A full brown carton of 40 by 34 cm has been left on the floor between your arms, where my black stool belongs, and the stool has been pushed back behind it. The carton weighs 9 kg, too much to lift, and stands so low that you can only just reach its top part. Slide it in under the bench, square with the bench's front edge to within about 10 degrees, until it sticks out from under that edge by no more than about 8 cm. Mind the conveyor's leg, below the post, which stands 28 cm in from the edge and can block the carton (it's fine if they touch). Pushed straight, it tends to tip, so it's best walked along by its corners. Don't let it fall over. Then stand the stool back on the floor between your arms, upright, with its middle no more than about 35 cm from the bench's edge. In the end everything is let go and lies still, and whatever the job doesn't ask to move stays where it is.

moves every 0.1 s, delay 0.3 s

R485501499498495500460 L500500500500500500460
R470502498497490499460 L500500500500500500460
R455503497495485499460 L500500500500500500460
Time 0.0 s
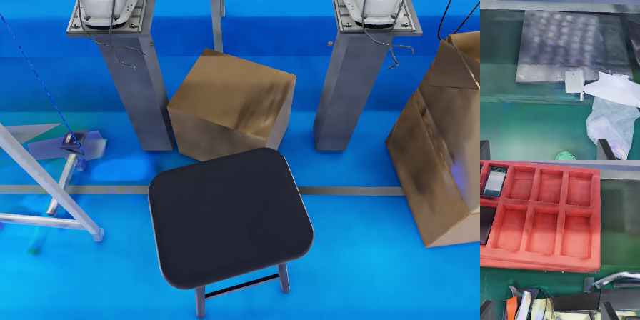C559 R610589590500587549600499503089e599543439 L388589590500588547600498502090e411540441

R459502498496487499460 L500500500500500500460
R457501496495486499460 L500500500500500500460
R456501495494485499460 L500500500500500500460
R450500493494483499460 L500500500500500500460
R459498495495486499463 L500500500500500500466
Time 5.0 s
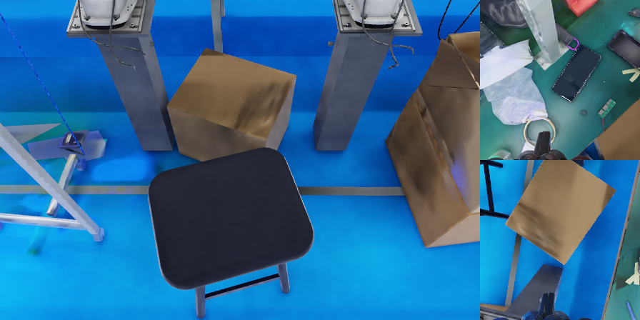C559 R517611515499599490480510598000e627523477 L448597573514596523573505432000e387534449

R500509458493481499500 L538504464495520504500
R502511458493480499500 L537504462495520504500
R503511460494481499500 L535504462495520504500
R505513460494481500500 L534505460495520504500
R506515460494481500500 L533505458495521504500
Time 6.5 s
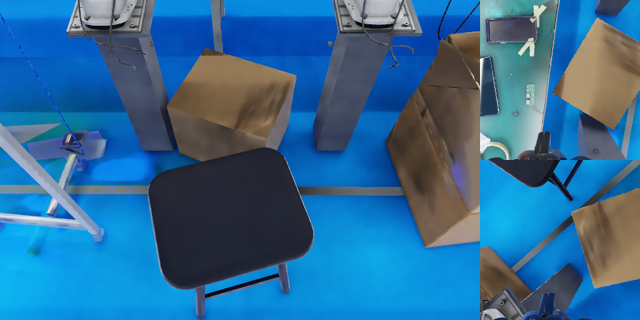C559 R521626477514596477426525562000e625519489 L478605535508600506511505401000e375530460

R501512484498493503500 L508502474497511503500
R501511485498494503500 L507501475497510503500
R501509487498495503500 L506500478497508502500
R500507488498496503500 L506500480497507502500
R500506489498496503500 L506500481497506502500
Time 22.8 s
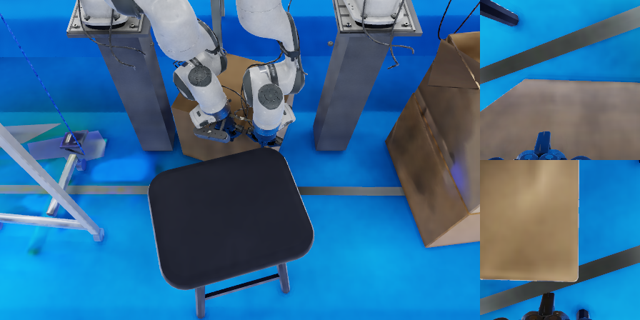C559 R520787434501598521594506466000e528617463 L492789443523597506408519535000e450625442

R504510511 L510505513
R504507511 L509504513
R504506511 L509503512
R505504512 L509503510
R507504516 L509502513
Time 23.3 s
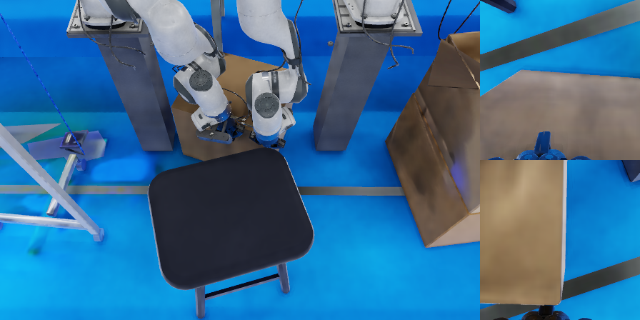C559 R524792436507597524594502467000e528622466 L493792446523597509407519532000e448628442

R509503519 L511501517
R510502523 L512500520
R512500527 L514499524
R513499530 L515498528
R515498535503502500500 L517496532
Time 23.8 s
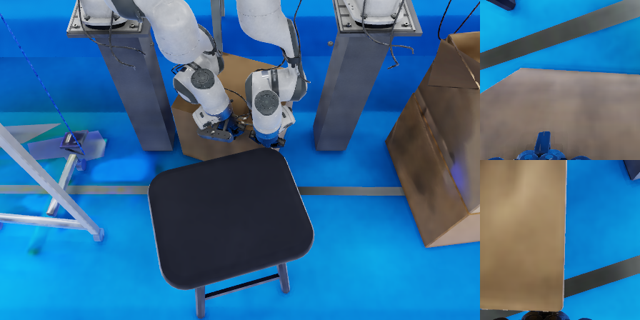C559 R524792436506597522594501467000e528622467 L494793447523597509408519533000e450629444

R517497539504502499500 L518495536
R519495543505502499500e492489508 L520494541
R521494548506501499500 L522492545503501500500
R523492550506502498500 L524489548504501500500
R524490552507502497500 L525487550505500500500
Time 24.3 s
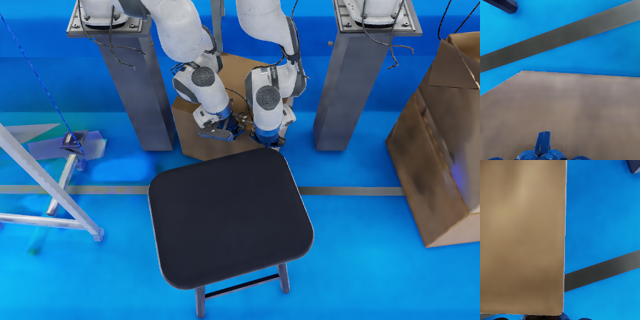C559 R524792436505598518594501467000e527622467 L494793447523597506408520533000e452629446

R525489555507502497500 L526485553506500500500
R500500500500500500500 L500500500500500500500
R500500500 L500500500
hold
hold
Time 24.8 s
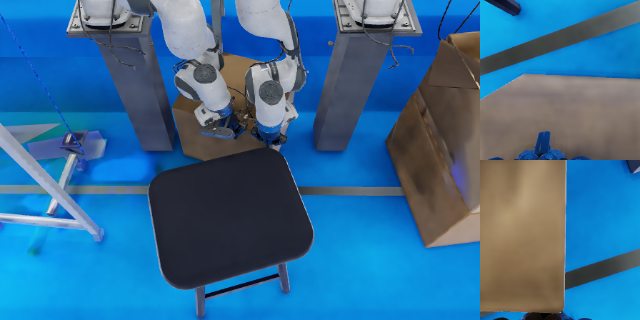C559 R525790437504599516594501467000e527620467 L495792448523597504408521533000e454629448

hold
hold
hold
hold
hold
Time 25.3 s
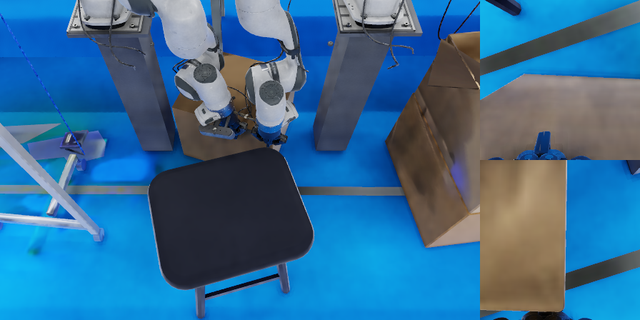C559 R525790437504599516595502468000e527620467 L495792448523597504408521533000e454628448

hold
hold
R501502500
R501502500
R501502500
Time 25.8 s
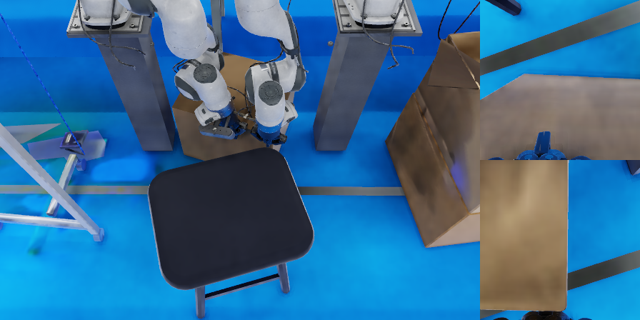C559 R524790438504599517594501467000e526620468 L495792448523597504408521533000e454628448

R498502490 L497500490
R495502481 L493500480
R494507484503500502500 L494501483503500500500
R494512491507501504500 L495502488505499501500
R497512499506501503500 L499502496505499501500
R500509502504501502500 L504501502503499500500
R502506506 L508500510
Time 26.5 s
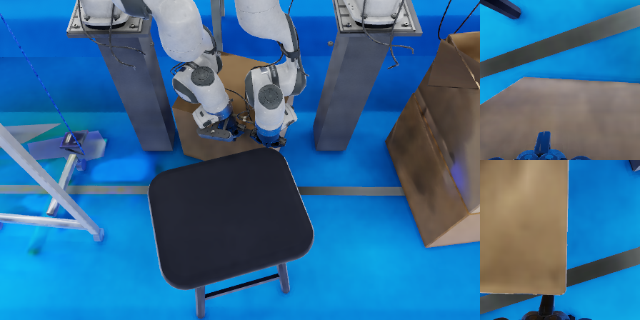C559 R523791435503598518595503468000e527621468 L493792445523597505408520532000e452629446

R503502511 L509501516
R502500512 L509501516
R502499511 L508500514
R504497512 L507499511
R505496516 L508498513
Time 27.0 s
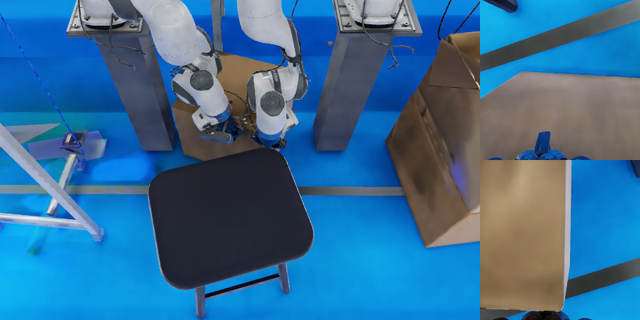C559 R524794437503597522595505468000e528624467 L494793447524597509407520532000e449629443

R507495520 L509497517
R508494523 L510496520
R510493527503500501500e502486486 L511495524
R511492531504500501500e502485485 L512494528
R513491536505500501500 L514493532
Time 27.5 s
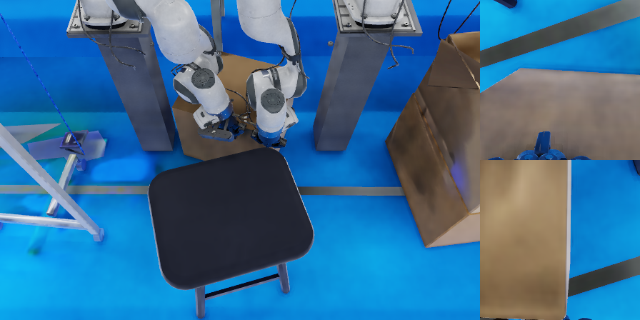C559 R524794438502598520594504467000e528624467 L494793448524597509407520532000e450629444

R514490540506501500500 L515492536
R516488545506501500500 L517490541503500501500
R518487549507501499500 L519489545504500501500
R519482552507501499500 L520484548504500501500
R519478554509502499500 L520479551504500500500
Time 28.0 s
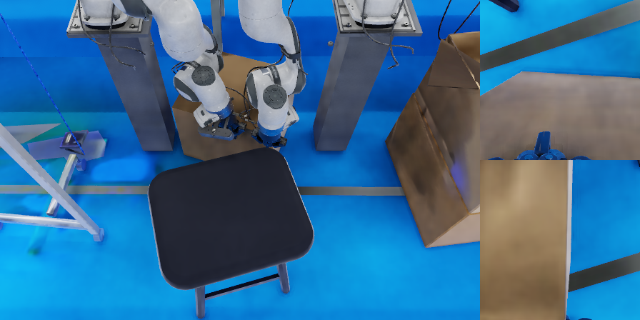C559 R524794438500599516595505468000e529623465 L494793448523597506407520532000e452629446

R521475557509502499500 L521475554505500500500
R500500500500500500500 L500500500500500500500
R500500500 L500500500
R497506497 L498505497
R498505497 L498505497
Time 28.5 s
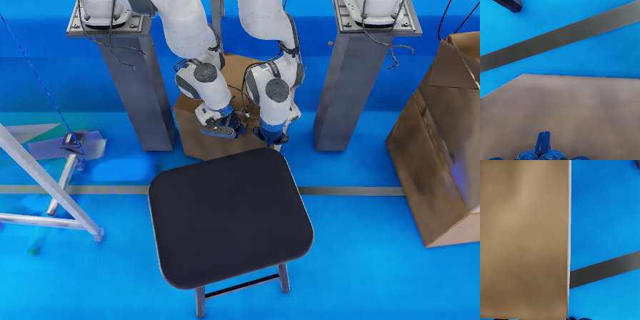C559 R525792439500599514595504468000e529621464 L496792449523597504407521532000e455628448

R498503497e500504503 L498505497
R498502497 L498504497
R498500497 L499503497
R498500497 L500503497
R498499497 L500502497
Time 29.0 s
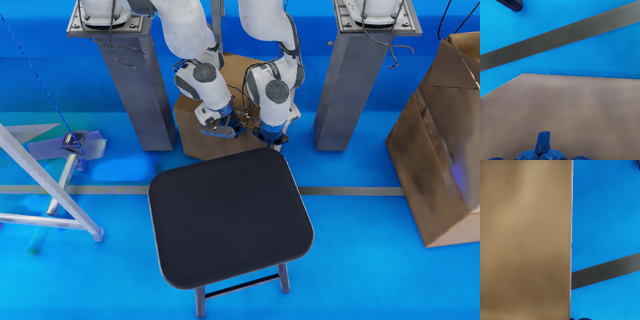C559 R525793439500599514595505469000e529622464 L495792449524597504407521530000e454629448

R499499497 L501501498
R499499497
R500500499
hold
hold
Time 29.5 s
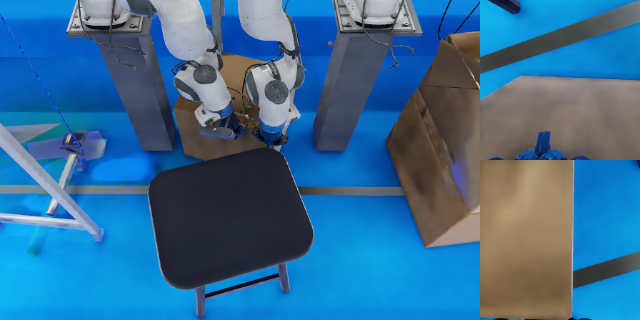C559 R525793438500599514595504469000e529622465 L495793448523597505407520532000e454629448

hold
hold
hold
hold
hold
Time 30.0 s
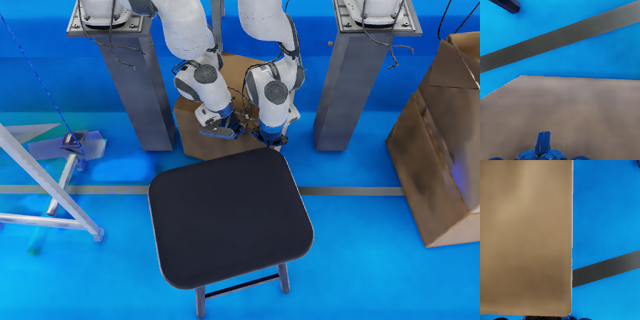C559 R525793438500599514595504468000e529622465 L495793448523597505407520531000e454629448

R497499491 L497499489
R493499481 L494499479
R494501484504500504500 L497501482503499501500
R497503490508500507500 L501502489507499502500
R501504499507500506500 L504501497506499501500
R503504502504501505500 L508499504505500499500
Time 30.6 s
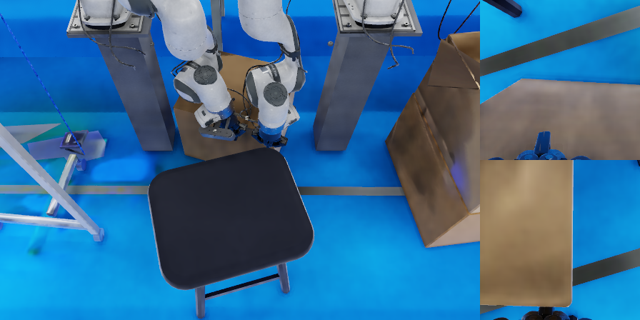C559 R524793436500599515595505468000e529623465 L494793446522597504407520531000e454629448

R503503507502501504500 L509498513503499498500
R501502514501501503500e507498488 L509498519503499498500
R500500516500500503500 L507499519
R502499513 L505499518
R504497510 L504499516
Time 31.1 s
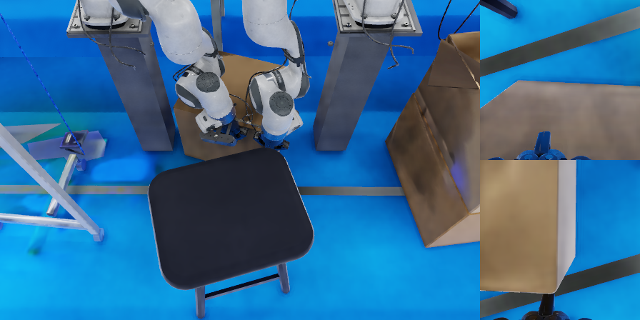C559 R525794436497598521595510469000e531623461 L495794444520598508407517531000e451629445

R505495510 L504498516
R506494513 L505497515
R507493517 L505496515
R508492520 L506495519
R509491524 L507494522
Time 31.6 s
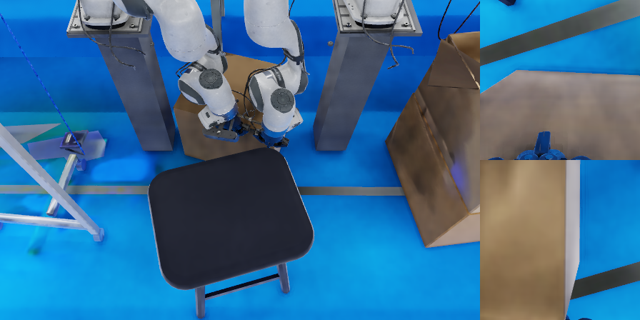C559 R525795439495598520594511469000e532623460 L497794448520598509406516531000e453629447

R511490527 L509493526
R512489531503501500500 L510492529
R514487536504501500500 L511490533
R515486540505501500500 L513489537
R516482541505501499500 L513484539503499499500
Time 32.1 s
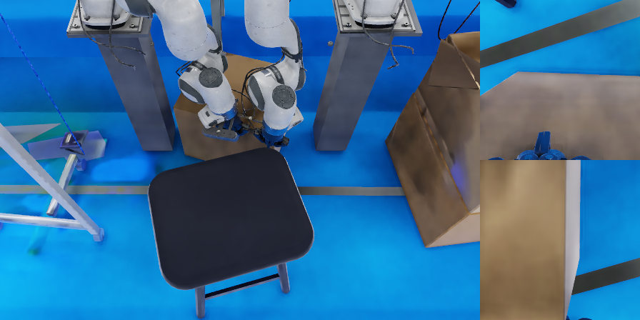C559 R525795439494598517594511469000e533623459 L497794448520598508407517532000e454629448

R516478543506501499500 L514479541503499499500
R521474548506501499500 L519474544504499499500
R526472553507501499500 L523471548505499498500
R530471556507501499500 L527469549505499498500
R500500500500500500500 L500500500500500500500
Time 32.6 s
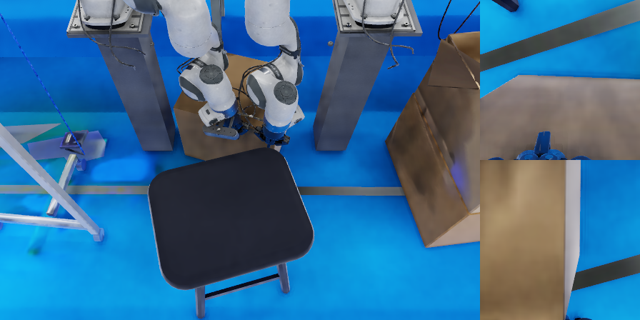C559 R525793439493599515594511469000e533622458 L497793448520598505407517531000e456628450

R500500500 L500500500
L499502501
L498502501
L499502501
L499502501
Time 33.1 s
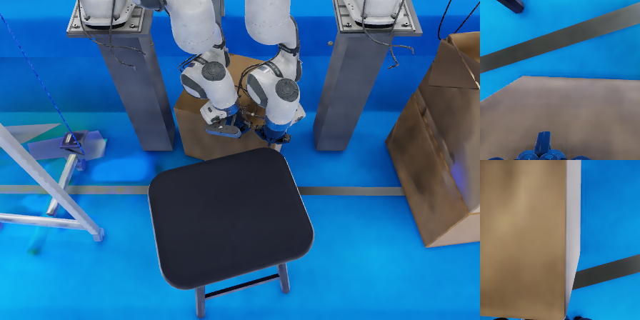C559 R526791439493599515594512469000e533620457 L498791448520598504406518531000e458626451

R501500504 L500501504
R502499507 L501501507
R502499509 L502500509
R503496513 L503497513
R505493517 L505494517
R505494517 L505494517
R505494517 L505494517
R505494517 L505494517
